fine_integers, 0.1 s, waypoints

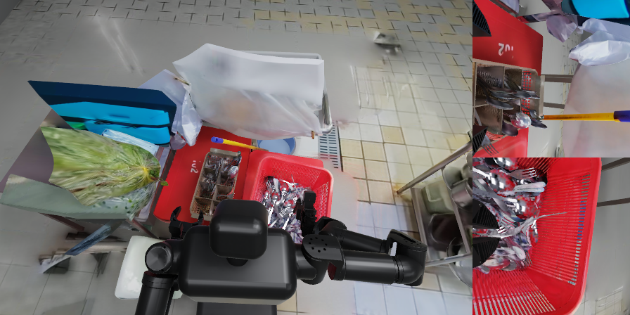R 324 -306 200, 70 -7 -71, -7 -100 4, 9. L 262 222 251, 95 -16 -28, -16 -99 2, 94. Camera -113 2 1386, 50 2 -87, 4 -100 0
32412,-30551,20038,28492,-767,11706,905,26157,22227,25068,24185,-1807,18207,9440

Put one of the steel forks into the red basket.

31068,-32750,10320,28070,-1511,11668,0,26157,22227,25068,24185,-1807,18207,9440
